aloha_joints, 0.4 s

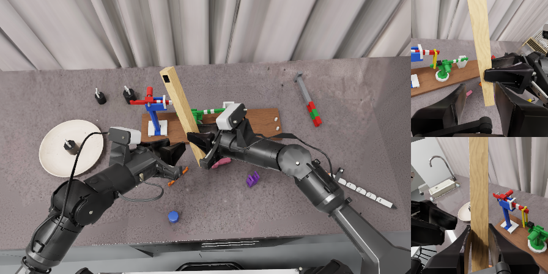R joints 34 78 -72 65 32 -51, 304 24 278, 45 85 -27, 79 -52 -32, 22. L joints -31 62 -70 -16 40 -10, 265 73 282, 64 -62 -46, -47 -78 41, 40. Camera 2 9 852, 45 -1 -89, -3 -100 0
[-0.546, 1.080, -1.218, -0.286, 0.697, -0.169, 0.40, 0.595, 1.369, -1.258, 1.137, 0.562, -0.882, 0.22]

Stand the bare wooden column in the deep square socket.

[-0.503, 1.160, -1.423, -0.280, 0.870, -0.252, 0.40, 0.592, 1.369, -1.260, 1.144, 0.584, -0.880, 0.00]
